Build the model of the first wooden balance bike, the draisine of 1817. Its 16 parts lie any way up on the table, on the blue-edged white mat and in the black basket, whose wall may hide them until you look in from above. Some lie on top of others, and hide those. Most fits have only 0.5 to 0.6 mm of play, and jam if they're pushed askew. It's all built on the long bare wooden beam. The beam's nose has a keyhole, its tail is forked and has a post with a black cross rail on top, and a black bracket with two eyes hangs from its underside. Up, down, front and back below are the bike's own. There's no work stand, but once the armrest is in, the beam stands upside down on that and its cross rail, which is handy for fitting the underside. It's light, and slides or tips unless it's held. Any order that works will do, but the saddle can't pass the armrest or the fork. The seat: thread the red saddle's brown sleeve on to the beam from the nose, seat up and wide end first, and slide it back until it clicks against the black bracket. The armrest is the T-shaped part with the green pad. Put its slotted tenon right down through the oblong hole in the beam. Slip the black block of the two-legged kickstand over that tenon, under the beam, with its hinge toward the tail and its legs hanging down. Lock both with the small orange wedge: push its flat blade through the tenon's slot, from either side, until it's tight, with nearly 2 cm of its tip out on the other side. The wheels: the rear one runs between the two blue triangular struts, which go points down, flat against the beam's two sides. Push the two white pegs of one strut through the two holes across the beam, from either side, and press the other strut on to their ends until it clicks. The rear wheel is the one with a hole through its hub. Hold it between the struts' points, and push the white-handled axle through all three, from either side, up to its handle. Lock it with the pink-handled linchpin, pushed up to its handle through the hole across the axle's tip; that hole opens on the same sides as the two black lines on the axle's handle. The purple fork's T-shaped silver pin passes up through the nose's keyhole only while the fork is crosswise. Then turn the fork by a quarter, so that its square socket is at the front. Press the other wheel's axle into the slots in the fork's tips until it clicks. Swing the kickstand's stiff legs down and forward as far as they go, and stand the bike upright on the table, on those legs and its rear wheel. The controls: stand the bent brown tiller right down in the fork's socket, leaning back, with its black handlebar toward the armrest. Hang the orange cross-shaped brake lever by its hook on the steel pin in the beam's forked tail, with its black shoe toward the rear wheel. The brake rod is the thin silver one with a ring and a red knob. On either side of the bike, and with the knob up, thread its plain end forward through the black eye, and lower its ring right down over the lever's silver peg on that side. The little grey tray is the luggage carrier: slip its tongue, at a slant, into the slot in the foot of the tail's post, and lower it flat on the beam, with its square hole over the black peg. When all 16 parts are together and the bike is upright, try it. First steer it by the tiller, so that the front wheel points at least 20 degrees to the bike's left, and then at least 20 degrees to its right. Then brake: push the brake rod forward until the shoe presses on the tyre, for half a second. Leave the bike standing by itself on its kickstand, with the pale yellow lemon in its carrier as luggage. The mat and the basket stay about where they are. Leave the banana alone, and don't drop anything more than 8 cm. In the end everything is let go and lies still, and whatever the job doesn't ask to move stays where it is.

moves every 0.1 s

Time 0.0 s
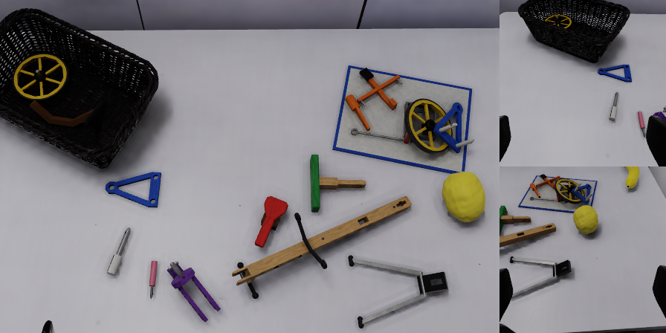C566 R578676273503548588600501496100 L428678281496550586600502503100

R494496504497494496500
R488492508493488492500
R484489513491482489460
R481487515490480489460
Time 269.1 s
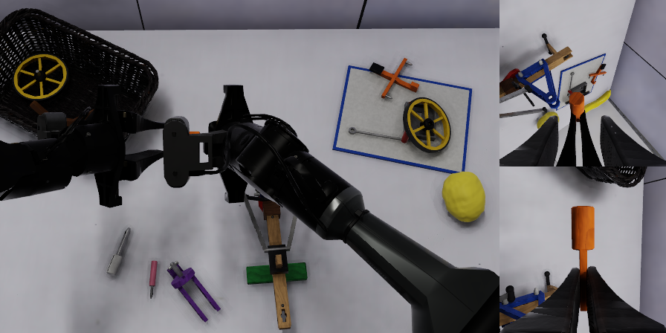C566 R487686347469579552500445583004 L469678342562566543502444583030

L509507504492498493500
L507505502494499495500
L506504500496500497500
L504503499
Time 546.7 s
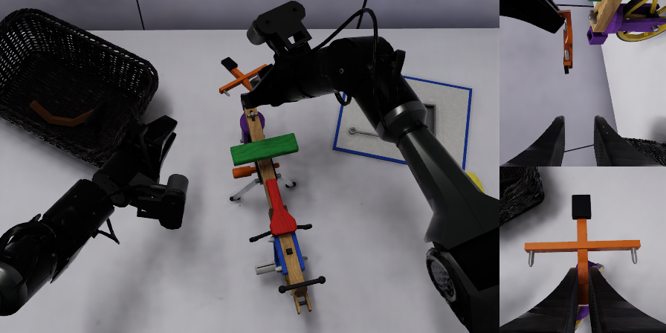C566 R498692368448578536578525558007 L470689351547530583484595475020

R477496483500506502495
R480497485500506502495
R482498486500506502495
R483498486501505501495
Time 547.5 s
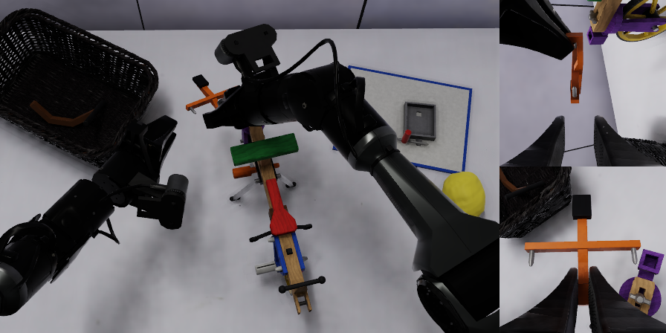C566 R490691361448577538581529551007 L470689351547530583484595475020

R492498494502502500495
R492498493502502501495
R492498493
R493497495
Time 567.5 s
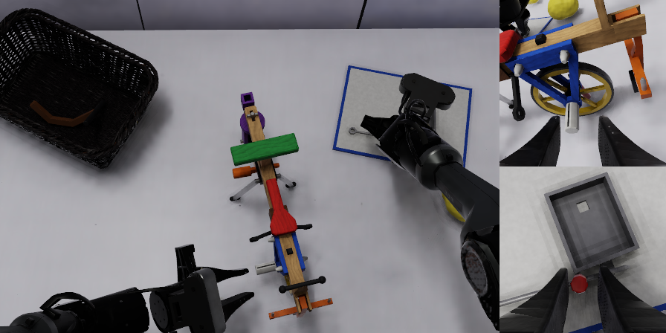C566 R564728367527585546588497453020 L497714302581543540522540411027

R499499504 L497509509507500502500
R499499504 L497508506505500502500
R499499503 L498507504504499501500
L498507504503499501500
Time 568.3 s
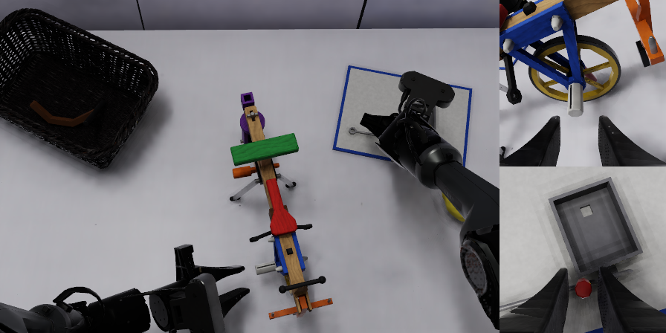C566 R564728368526584547589498454015 L495719304579543543521547414027

R500500500500500500480
R500500500500500500492
R500500500500500500492
R500500500500500500492
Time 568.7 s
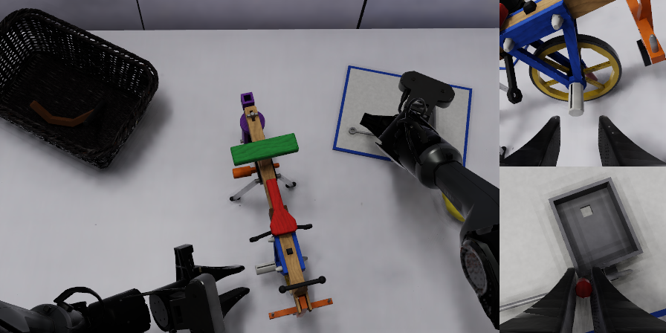C566 R564728368526584547589498454009 L495719305579543543521547414027

hold
hold
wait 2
R500493500 L502500502493500499500
R500487499 L505501504485500498500
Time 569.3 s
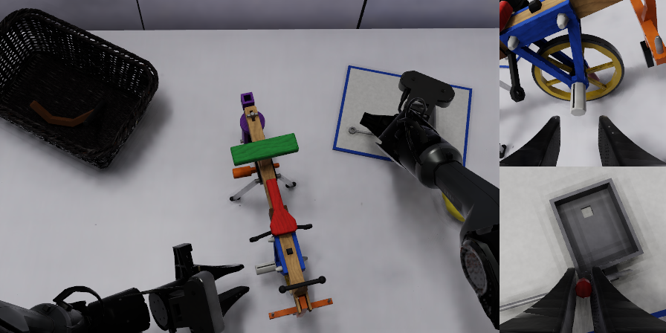C566 R564728368526584547589498454009 L495719305579543543523543413027

R499477495498498499492 L507502506480500498500
R498468491496496499492 L507502505478500499500
R495470483492490498492 L506502505478500499500
R492478476489485497492 L506502506478500500500
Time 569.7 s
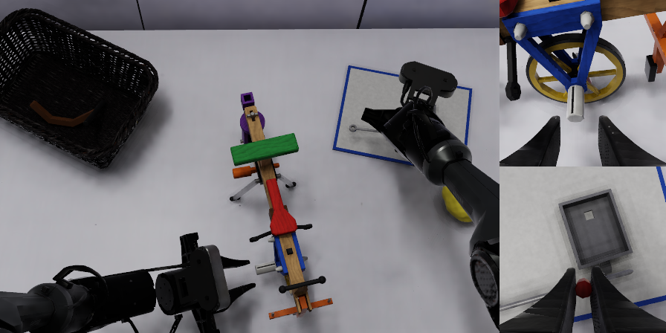C566 R562720366524586545592495461010 L498719306580551531525520405027

R489486471487482497492 L506502507479500500500
R488491467486480497492 L505503507478500500500
R486494465485479498492 L508507506483500500500
R485494465485478499492 L510509505489500501500
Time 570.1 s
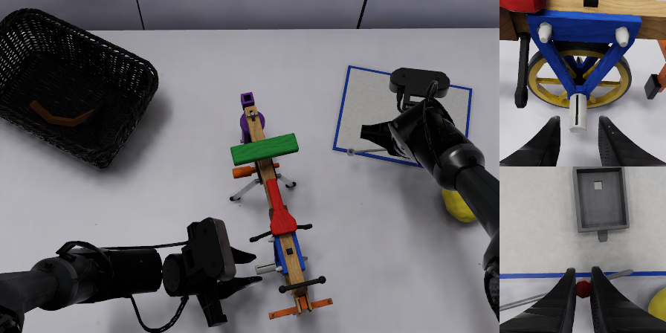C566 R560717358518591537598488482010 L500720308581555520526497403027

R484493465486478500492 L510510505495500502500
R482492465487477501492 L511509504
R481492465488477502492 L510507504
R480492465488476502492 L509506506
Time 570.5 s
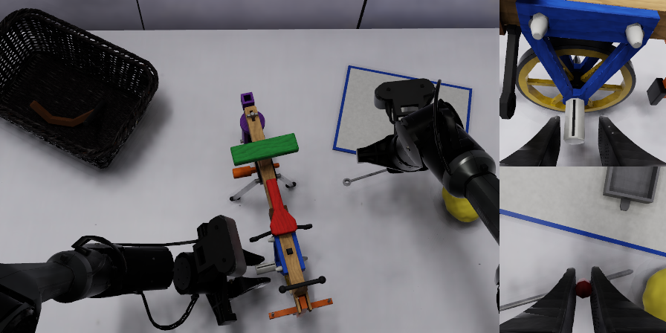C566 R556714350509595529599489507010 L503723308581556517525494403027

R479492465489476503492 L506504506
R479491464490475504492 L503502505
R478491464491475505492 L501501504503500502500
R478491465491475506492 L501501504503501502500
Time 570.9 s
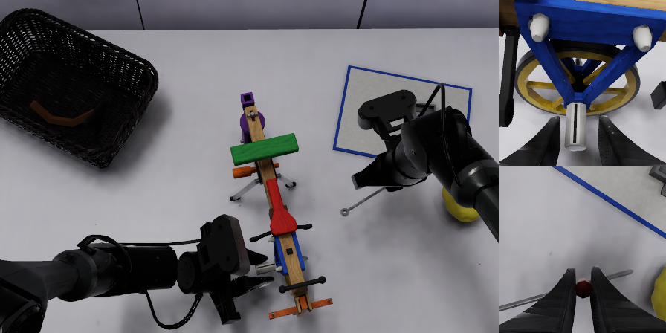C566 R550711342498598521594494534010 L504723309581556518526494404027

R477493465492475507492 L501501504502501502473
R477495465492475507492 L501501504502500501473
R477497465493475508492 L501501502501500501486
R478497466494475508492 L500501501501500501487
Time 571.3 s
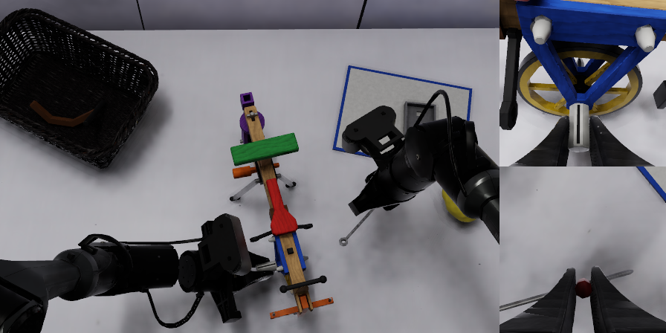C566 R545710334487598513582504557010 L505723309581556518525495403014

R478497466495475509492 L500501501501500501487
R477496467496475509492
R477495467497475510492
R477494467498475510492
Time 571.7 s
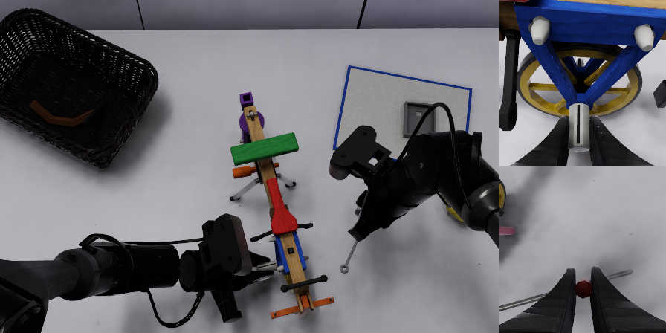C566 R539709327475597506564511576010 L505723309581556518525496403014

R478493467499476511492
R478493467499476512492
R478492468500476512492
R478491468501476512492
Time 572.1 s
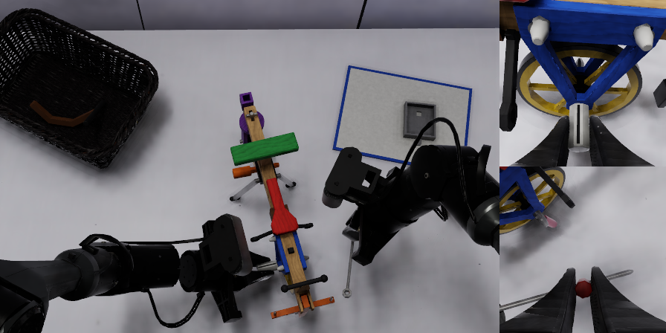C566 R533708319464593500541516590010 L505723309580556519525496403013

R479490469502476513492
R480490470502477513492
R484492476501483510492
R484494479501485509492
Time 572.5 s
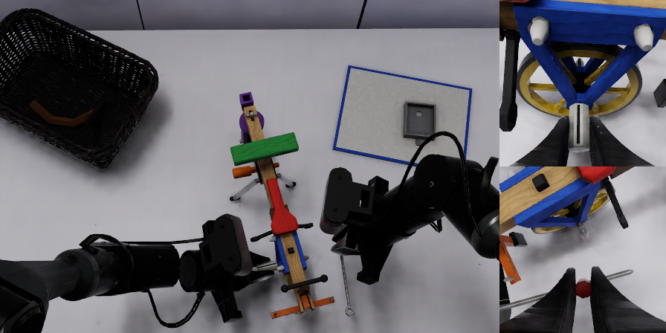C566 R529706314455589495520515597010 L505723309580556519525496403013

R484495482502487509492
R483496482502487509492
R486496486501490507492
R488498491500494505492
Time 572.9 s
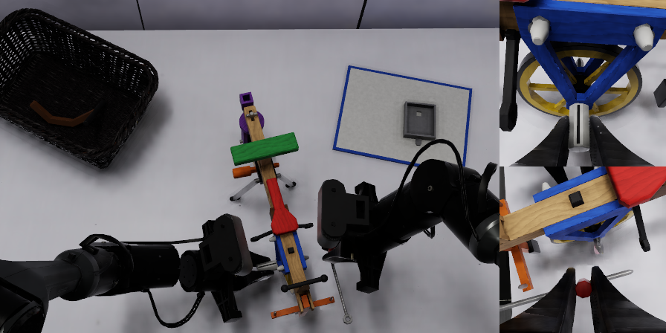C566 R525705311450586493507513599010 L505723309580556519525496403013

R489501494500497503492
R489503496499498503492
R489505498499498502492
R489505499499498502492
